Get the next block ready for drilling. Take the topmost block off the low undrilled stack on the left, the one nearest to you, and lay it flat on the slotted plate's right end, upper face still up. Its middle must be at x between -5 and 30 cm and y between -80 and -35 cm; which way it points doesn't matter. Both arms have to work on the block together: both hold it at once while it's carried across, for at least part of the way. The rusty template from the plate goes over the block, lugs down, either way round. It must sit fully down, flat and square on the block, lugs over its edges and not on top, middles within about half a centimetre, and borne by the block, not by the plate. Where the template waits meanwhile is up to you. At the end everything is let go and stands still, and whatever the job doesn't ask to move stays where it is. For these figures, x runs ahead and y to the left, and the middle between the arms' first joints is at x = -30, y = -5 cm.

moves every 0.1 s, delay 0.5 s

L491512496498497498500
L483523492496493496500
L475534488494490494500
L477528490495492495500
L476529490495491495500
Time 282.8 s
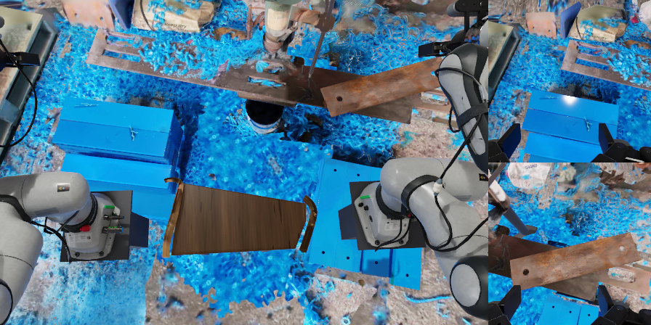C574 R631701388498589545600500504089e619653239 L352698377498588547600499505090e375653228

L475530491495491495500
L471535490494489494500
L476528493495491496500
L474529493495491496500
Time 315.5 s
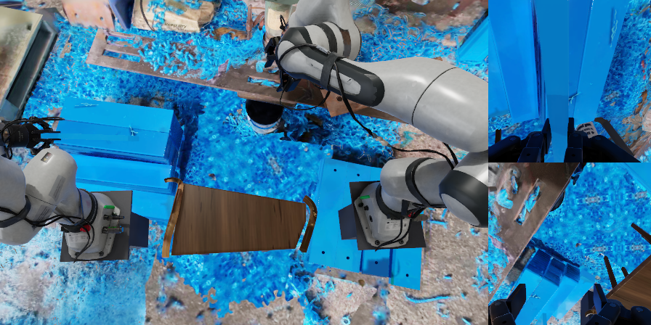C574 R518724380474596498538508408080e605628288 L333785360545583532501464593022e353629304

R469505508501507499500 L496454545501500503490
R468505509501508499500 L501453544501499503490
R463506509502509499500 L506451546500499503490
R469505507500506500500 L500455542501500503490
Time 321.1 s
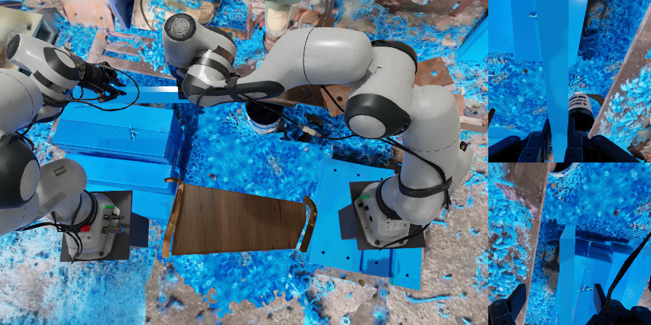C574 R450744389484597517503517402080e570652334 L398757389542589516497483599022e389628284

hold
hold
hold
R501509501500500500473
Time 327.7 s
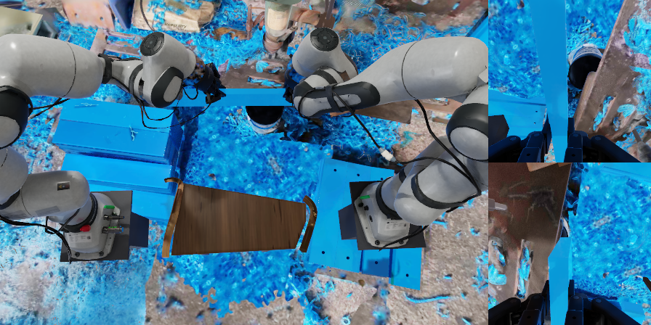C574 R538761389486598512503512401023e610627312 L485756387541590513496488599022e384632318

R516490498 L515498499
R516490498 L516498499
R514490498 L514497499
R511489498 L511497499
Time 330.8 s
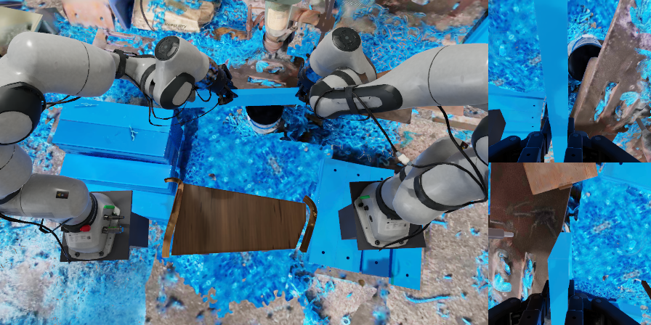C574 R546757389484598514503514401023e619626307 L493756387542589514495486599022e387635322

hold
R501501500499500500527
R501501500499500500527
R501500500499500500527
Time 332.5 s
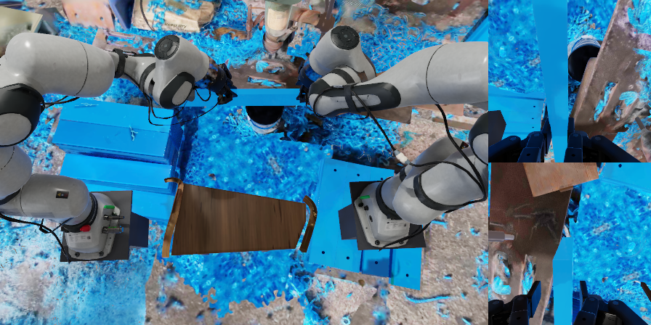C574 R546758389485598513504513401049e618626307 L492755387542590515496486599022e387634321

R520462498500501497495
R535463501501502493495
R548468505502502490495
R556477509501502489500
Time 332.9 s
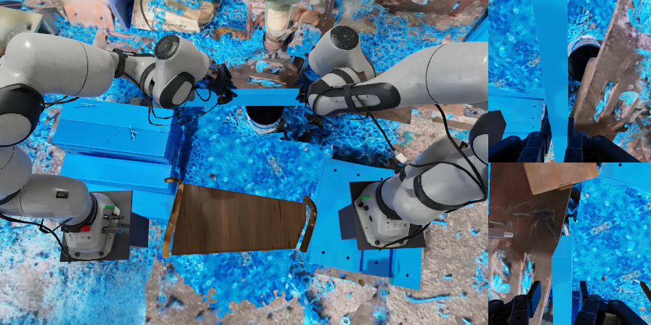C574 R546758389485598512504513401049e619626307 L492755387542590515496486599022e387634321

R558483511500501490500
R558488512498500491500
R558492514497499493500
R558494515496498494500
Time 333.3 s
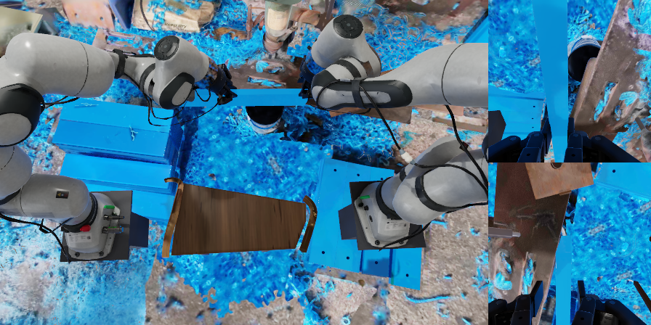C574 R550749388489599510505510401044e624626303 L492755386542590515496485599022e387634321

R558495515495497494500
R558496514494496495495
R558497514494496495495
R557498515493496495495e496500502
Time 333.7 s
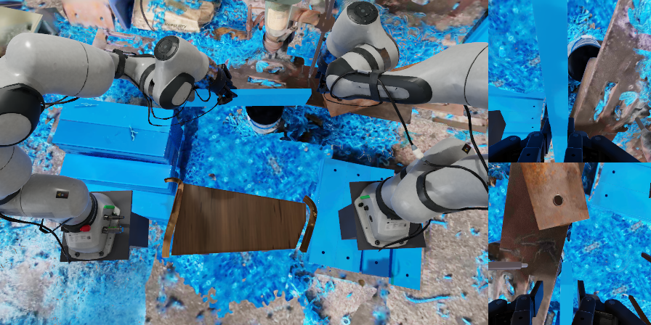C574 R565746390496600505505505400044e629626299 L492756386542589515496485599022e387634321

R556501516492496495500e490499510 L501498501
R555504519491496495500 L501498501
R552508521489497495500
R549512524487497495500
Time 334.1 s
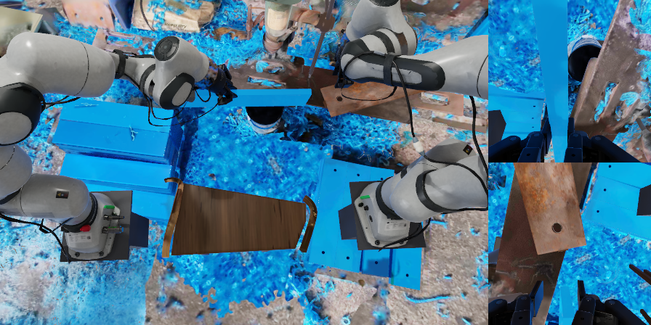C574 R579745393498600496509496400039e630626299 L492756386542589515496486599022e387634321

R546514526486497494500
R544516528485497494500
R542519530484497493500
R541521533482497493500
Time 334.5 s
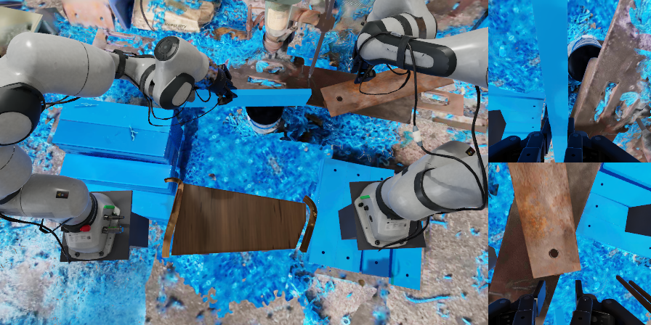C574 R595745396500599487514487402039e629626302 L492756386542589515496486599022e387634321

R537521532483498493500
R535524535482498493500
R534527537482497493500
R530524533483498494500
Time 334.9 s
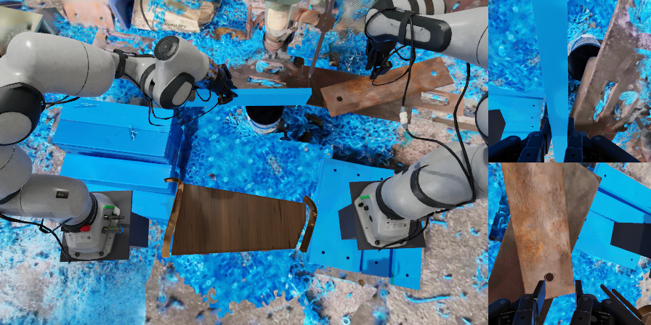C574 R608748401504596473518473405039e622627314 L493755387543589515496486599022e387634321

R530527534483498493495
R530528535482498493495
R527525531484498494495
R525530532483498494500
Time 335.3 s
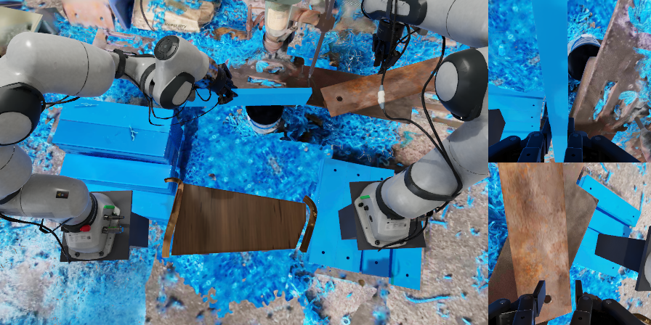C574 R616753408508591460520459411039e613632330 L493755387543589515496486599022e387634321

R524533530483499494500
R523533528483499494500
R518534524486500495500
R514532519489501496500
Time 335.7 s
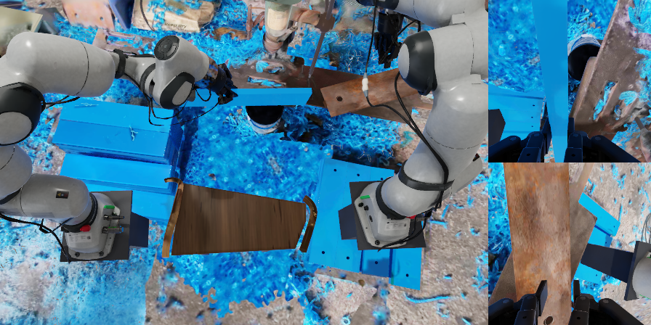C574 R624760417516581444522442422034e604646351 L493756387542589515496486599022e387634321

R511527514492502496500
R509521510494502497500
R508515508495502497500
R508512507496502498500
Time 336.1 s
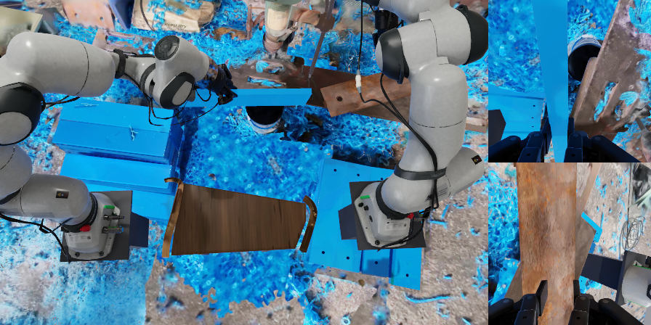C574 R629768424521570432521429433034e602663366 L492756387542589515496486599022e387634321

R509510506497503498500
R510511505497503498500
R511512504497503498500
R510512504497503498500
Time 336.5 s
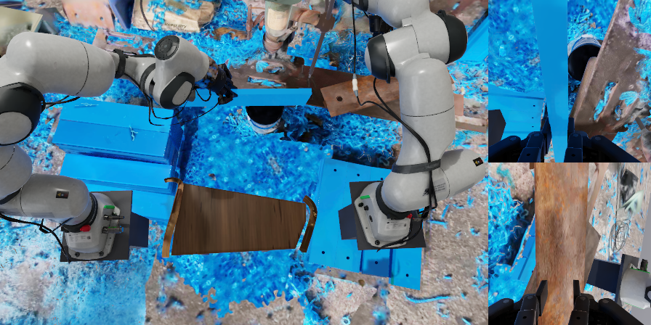C574 R629776426524564427520423439034e602676373 L492756387542589515496486599022e387634321

R510510503498503499500
R510508502499503499500
R510505501499503499500
R510503500499503499500
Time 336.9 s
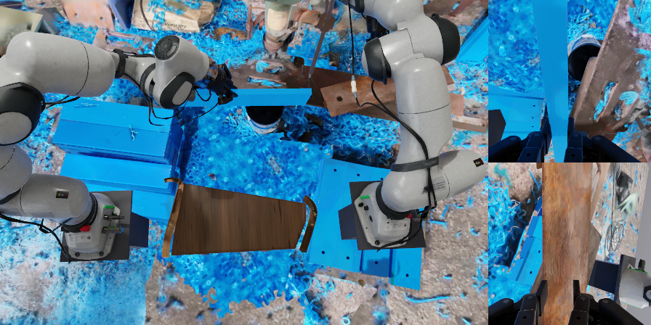C574 R629777427524562425520421441034e602681375 L492756387542589515496486599022e387634321

R509502500500503499500
R510503500500503499500
R509503500500503499500
R507502500500503499500
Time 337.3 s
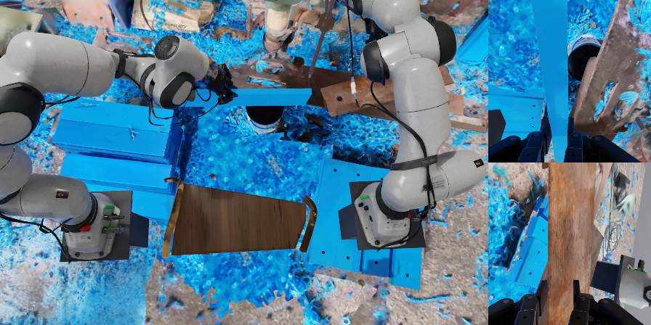C574 R629780428525560424520420443034e603685377 L492756387542589514496486599022e387634321

R504501500
hold
R498500500
R497499500
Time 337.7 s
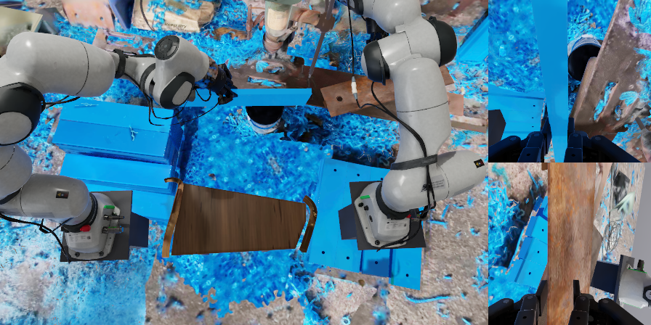C574 R630780428524560424519420443034e604685377 L492756387542589514496486599022e387634321

hold
hold
hold
R502499499
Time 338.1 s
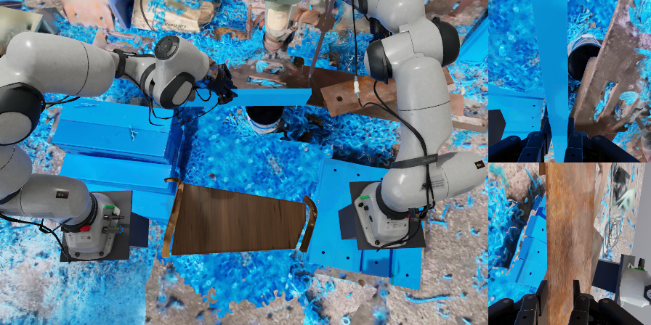C574 R632780428522560423518420442034e606686378 L492756387542589514496486599022e387634321

R502499499
R502499499
R502499499
R502499499
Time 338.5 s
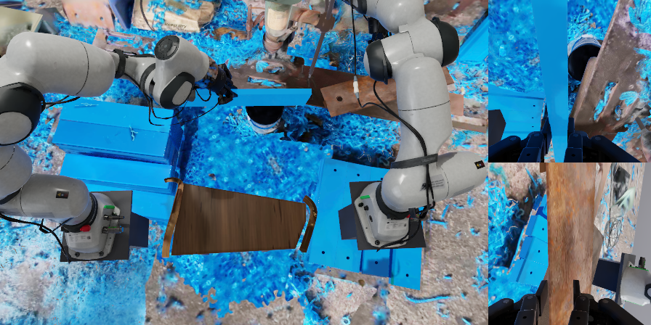C574 R631780428522560423517420442034e606686378 L492756387542589514496486599022e387634321

R502500499
R502500499
hold
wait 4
R503509500
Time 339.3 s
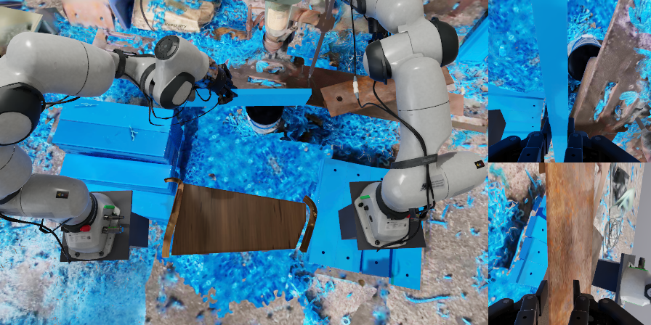C574 R631780428522560423517420442034e605687378 L492756387542589514496486599022e387634321

R506519500
R506524500
R506527500
R505522500
R505515499
R505508496
R505504493
R503501494
R502499492
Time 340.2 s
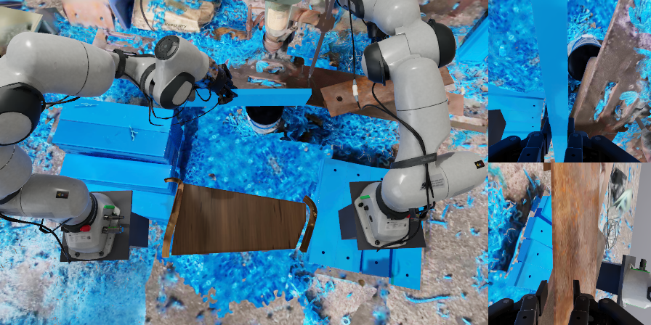C574 R633786426524558422516419444034e605689378 L493756387542589514496486599022e387634321

R501497492
R501497491
R501497491
R501497494502499501494
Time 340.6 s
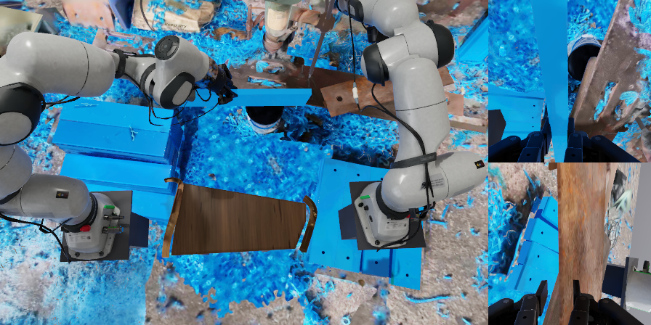C574 R634789425524558422516419444034e605690379 L493756387542589514496486599022e387634321

R500498498502499501494
R500499501502498501490
R500500503502498501500
R500501504502498501472
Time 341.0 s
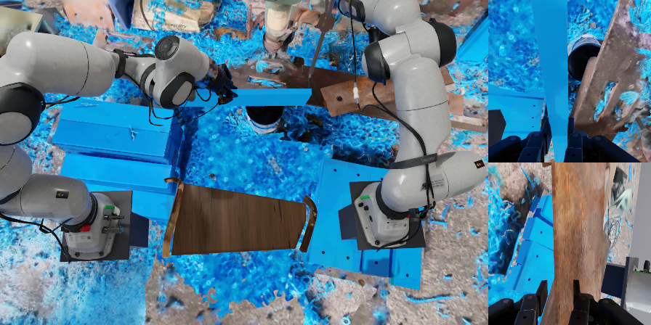C574 R635789423523558422516419444034e605687378 L493756387542589514496486599022e387634321

R500502504502499501476
R500503505502499501477
R500503505502499501479
R500503505502499501479
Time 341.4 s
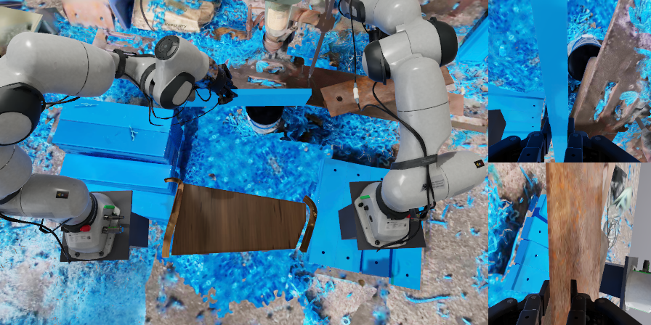C574 R635789421523558422515419444024e604686377 L493756387542589514496486599022e387634321

R500503505502499501479
R500503505502499501490
R500503505502499501490
R500503505502499501490
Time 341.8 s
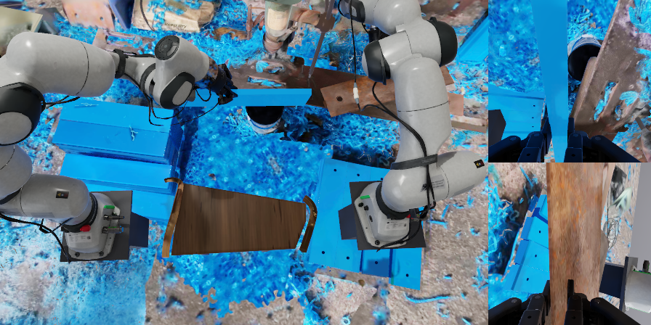C574 R635789421523558422516418444021e604686377 L493756387542589514496486599022e387634321

R500503505502499501490
R500503505
R500503505
R500503505
R500503505
R500503505
R500503505
R500497503
R499491502
R500483500
R500476499
R501468496
R502461493
R503455488
R504451483
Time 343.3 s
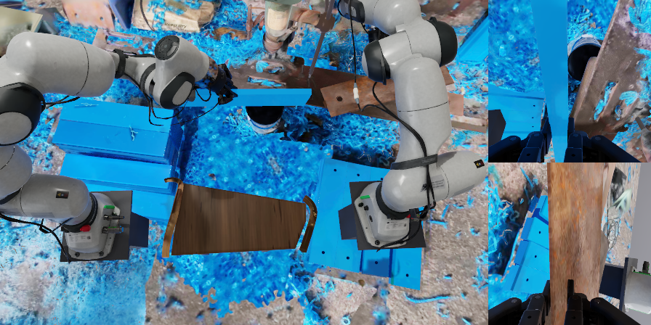C574 R635789421523558422516419444021e604685377 L493755387542589515496486599022e387634321

R505451478501500501482
R506452475504500502483
R507454470510501504485
R508455466515501505486
